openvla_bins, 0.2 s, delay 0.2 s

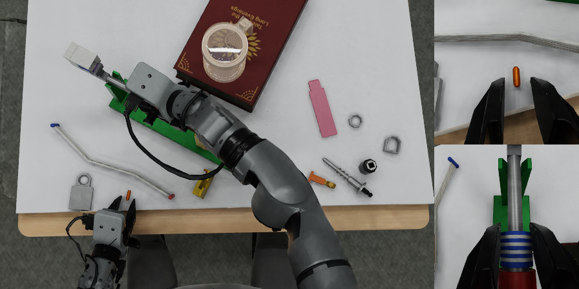R -127 -85 864, -64 -21 74, 47 -87 16, 25. L -174 111 936, 19 -74 64, 97 22 -3, 22. Camera 952, 0 -18 -98

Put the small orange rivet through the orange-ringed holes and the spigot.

128 128 128 128 128 128 0 128 128 128 128 127 130 0
